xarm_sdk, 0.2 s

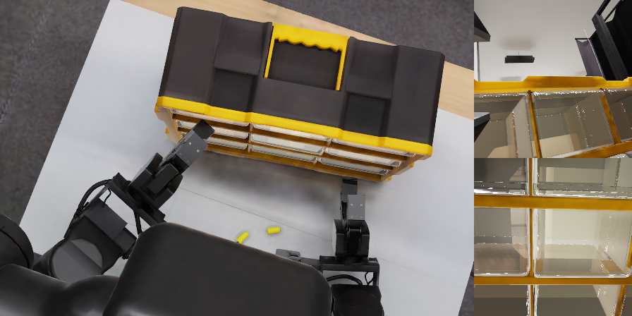R 310 -135 141, 89 29 34, -34 -5 94, 103. L 272 106 297, 81 -44 38, 45 7 -89, 66. Camera 110 -4 1248, 15 5 -99, 33 -94 0
right.set_servo_cartesian([310.4, -134.9, 141.2, 70.0, 3.3, 106.9])
right.set_gripper_position(823)
left.set_servo_cartesian([272.0, 106.0, 297.3, -67.0, 14.8, -112.4])
left.set_gripper_position(524)

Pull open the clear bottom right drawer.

right.set_servo_cartesian([316.6, -134.4, 141.3, 70.0, 3.4, 107.0])
right.set_gripper_position(826)
left.set_servo_cartesian([271.7, 105.6, 297.1, -67.0, 14.7, -112.4])
left.set_gripper_position(519)
